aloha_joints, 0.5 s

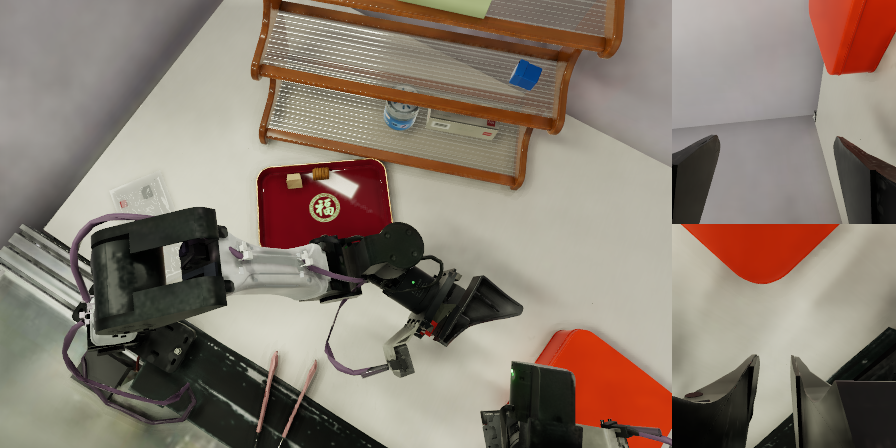R joints 24 66 44 -65 19 75, 163 -261 86, 18 -27 -94, -81 -59 2, 22. L joints -53 120 63 46 44 99, 301 -169 151, -4 -99 -12, 2 12 -99, 86. Camera 150 -2 761, 23 14 -96, 51 -86 0
[-0.922, 2.102, 1.098, 0.801, 0.762, 1.727, 1.00, 0.414, 1.149, 0.774, -1.132, 0.335, 1.305, 0.26]

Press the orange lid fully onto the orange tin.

[-0.922, 2.102, 1.098, 0.801, 0.762, 1.728, 1.00, 0.436, 1.163, 0.685, -1.009, 0.377, 1.348, 0.26]
